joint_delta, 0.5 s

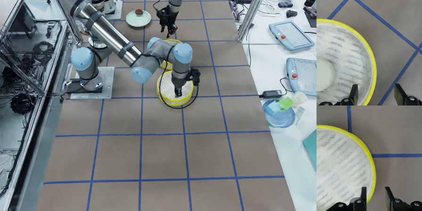R joints 57 -79 109 -121 -90 -32, 509 -544 135, 0 0 -100, 0 -100 0, 30. L joints -118 -119 -83 -78 81 114, 464 -72 131, -24 -4 -97, -62 78 11, 55. Camera 403 -1102 1009, 0 48 -87, 100 -2 -1

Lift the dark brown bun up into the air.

R500500500500500500499 L551638293454663719501
